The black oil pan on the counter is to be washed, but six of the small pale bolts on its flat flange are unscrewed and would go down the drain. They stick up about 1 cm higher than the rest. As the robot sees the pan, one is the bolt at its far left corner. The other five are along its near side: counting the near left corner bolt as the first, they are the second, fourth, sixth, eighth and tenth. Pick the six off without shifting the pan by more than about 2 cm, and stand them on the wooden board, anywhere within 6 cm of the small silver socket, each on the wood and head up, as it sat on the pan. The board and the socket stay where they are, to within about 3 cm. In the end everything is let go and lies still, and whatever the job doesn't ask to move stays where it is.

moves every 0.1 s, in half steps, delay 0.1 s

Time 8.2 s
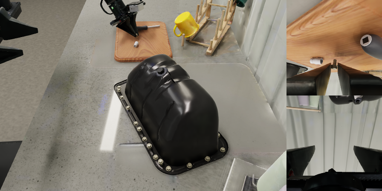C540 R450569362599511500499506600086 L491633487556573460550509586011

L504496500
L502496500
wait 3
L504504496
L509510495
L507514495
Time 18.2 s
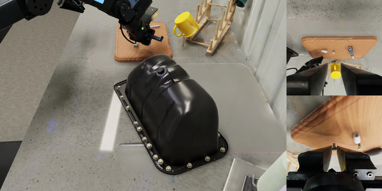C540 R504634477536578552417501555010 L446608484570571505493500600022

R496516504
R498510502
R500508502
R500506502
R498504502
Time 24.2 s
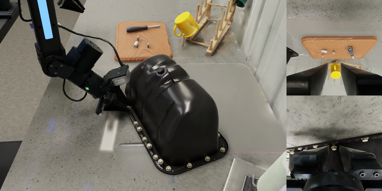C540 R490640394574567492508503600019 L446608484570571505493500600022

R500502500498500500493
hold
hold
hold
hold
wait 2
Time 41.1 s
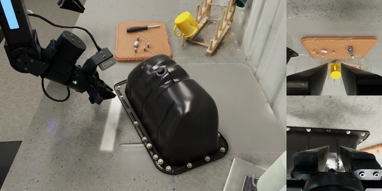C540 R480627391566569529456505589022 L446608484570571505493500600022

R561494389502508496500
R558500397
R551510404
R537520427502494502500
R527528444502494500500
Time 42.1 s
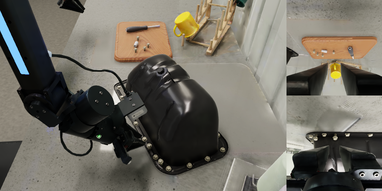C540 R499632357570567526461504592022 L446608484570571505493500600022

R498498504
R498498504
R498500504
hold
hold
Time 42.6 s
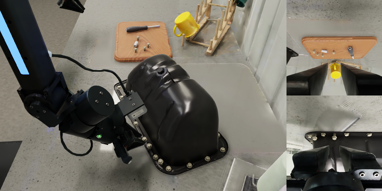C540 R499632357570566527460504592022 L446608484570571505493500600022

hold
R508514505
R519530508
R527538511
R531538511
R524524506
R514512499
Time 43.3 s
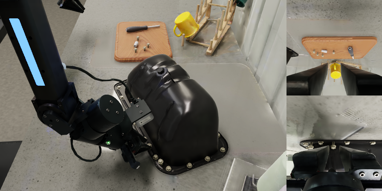C540 R503639360569567528459503591022 L446608484570571505493500600022

R510502497
R506500497
R504500496
R504500496
R504500496
R504500496
R504500498498502500485
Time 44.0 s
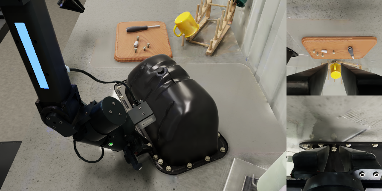C540 R504640360569567528460504592022 L446608484570571505493500600022

R502500500498500500485
R500500500500500500493
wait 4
R500500500500500500505
hold
hold
R494488499
R490474497
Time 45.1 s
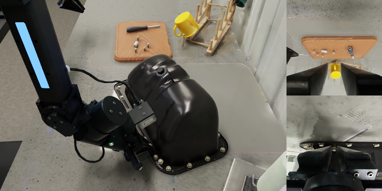C540 R504640359569567527460504592011 L446608484570571505493500600022

R476446496
R466424495
R448438541
R434460586
R430484622500490502500
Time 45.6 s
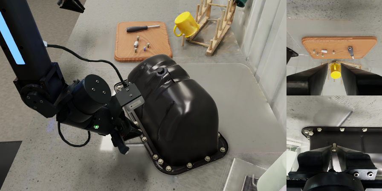C540 R496628363569567527460504592011 L446608484570571505493500600022

R440488621498484500500
R447490620494476497500
R448492624494468499500
R458494629492458499500
R462496631492452501500
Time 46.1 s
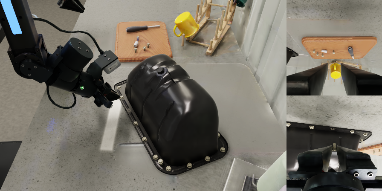C540 R481627394561569540441505581011 L446608484570571505493500600022

R468498632490446501500
R471498634490442501500
R480502633490440503500
R484506633489440505500
R489508634489442505500
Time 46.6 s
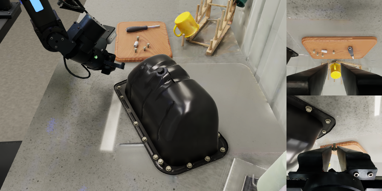C540 R476626427539572558412510547011 L446608484570571505493500600022

R493508634489442507500
R502508633489448507500
R506508631489454505500
R505510621489464505500
R503510613491472505500
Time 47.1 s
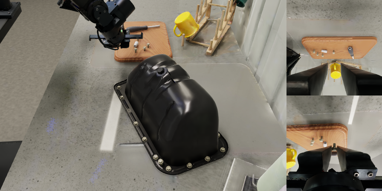C540 R481626460513575564401510508011 L446608484570571505493500600022

R502524585493484505500
R498536562495490506500
R495540532495496506500
R495534514
R497524506
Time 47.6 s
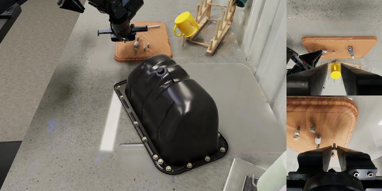C540 R482632477504578563400508496011 L446608484570571505493500600022

R499518506
R499514506
R500510504
R500508502
R500508502
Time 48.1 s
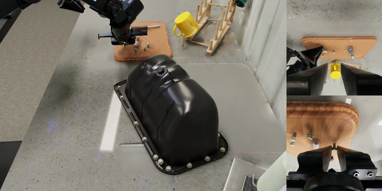C540 R482636478504578563400508496011 L446608484570571505493500600022

R500508502
R500508500
R500504502
hold
hold
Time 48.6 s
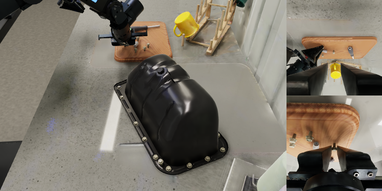C540 R482636478504578563400508496011 L446608484570571505493500600022

hold
hold
R498504498
R498504498
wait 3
R500502498500500502514
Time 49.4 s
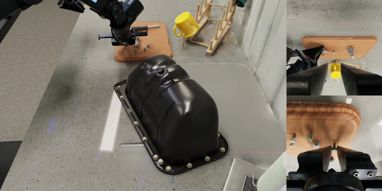C540 R482636478504578563400508496011 L446608484570571505493500600022

R500502498500500502513
R500500500500500500508
hold
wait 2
R501478490
R500458480
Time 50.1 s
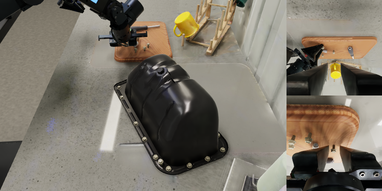C540 R481637478503578562400507496023 L446608484570571505493500600022

R497438451502502498500
R497428427504506498500
R494450397506516497500
R485476378509522495500
R484490370509534495500
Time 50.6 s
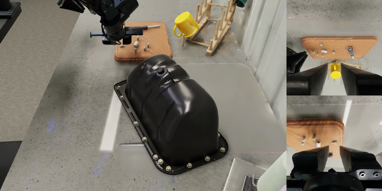C540 R477627460507579561400507504023 L446608484570571505493500600022

R492488371511542493500
R504482372513552489500
R512482371513556489500
R520484369513558489500
R528482370513560489500
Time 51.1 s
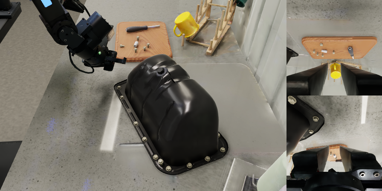C540 R473628427532575557409507540023 L446608484570571505493500600022

R536484369513560491500
R540482369511560491500
R549484366511556491500
R555484367509552491500
R563486367509544491500
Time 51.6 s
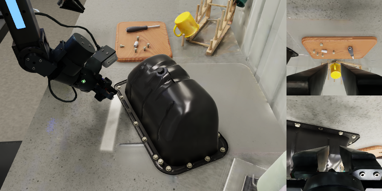C540 R480627395558570540438506578023 L446608484570571505493500600022

R560492371507538495500
R566492376504526496500
R568492380504516496500
R559500387
R552506396
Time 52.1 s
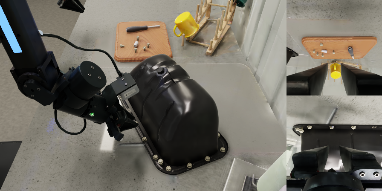C540 R496627364570567526462504592023 L446608484570571505493500600022

R542516420
R532524439
R517522463
R514514479
R509504491
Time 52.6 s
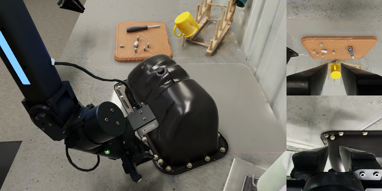C540 R505632346569567526462504592023 L446608484570571505493500600022

R504498498
R502494500
R502494500
R502494500
R502494500
R502494500
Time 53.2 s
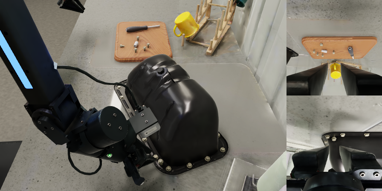C540 R505632346569567527461503592023 L446608484570571505493500600022

R502496500
R502496500
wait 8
L518510496
L535518489
L552520485516516503500
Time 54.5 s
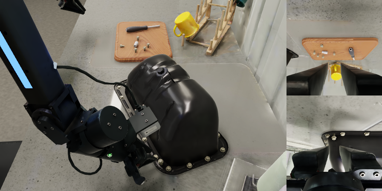C540 R505632346569567527460504592023 L448609483569572504494500600022

L558518485532532505500
L547518488547552510500
L533516491559564514500
L523516492563572518500
L517520494562576520500
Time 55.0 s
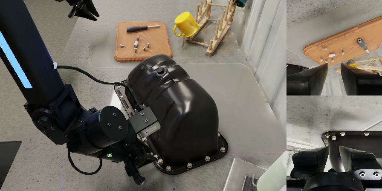C540 R505632346569567527460504592023 L458615481565576503527472592022

L513520495560578520500
L511518493560578520500
L511516493558580520500
L511518493556582521500
L509518493554582523500
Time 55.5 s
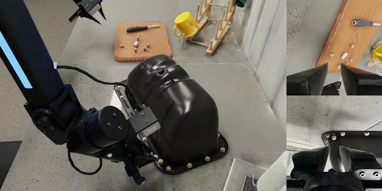C540 R505632346569567527460504592023 L461618484557582504575447540022

L509518493552584523500
L507520493550584521500
L507520493548586523500
L507520493546588522500
L507520493546588522500
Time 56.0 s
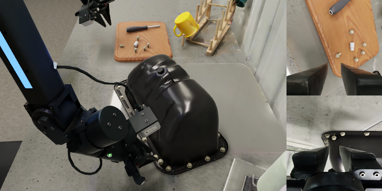C540 R505632346569567527460504592023 L466620486547588504584457466022

L507522493544588524500
L509522491542590524500
L509522493538586524500
L509524491536582523500
L515528489528566521500
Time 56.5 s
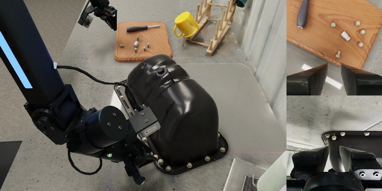C540 R505632346569567527460504592023 L475621486537593505545486412022

L521530488520552518500
L515528491513530513500
L509524495505514509500
L498518498503504508500
L492512501501502506500
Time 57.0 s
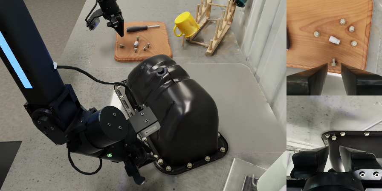C540 R505632346569567527460504592023 L483624483533594505519499402022

L488510501501502506500
L486510501501502506500
L488508501501502506500
L488508501501502506500
L490508501
L494506501
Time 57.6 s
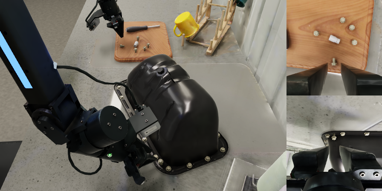C540 R505632346569567527460504592023 L482625483531595505518500402022

L496502500
hold
hold
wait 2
L500520500
L500538500
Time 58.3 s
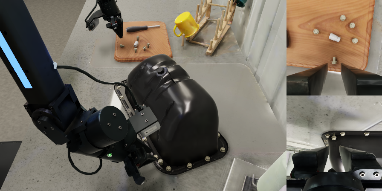C540 R505632346569567527460504592023 L481626483530595505518500402022

L500550500
L504548500
L506530499
L506514501
L508502501
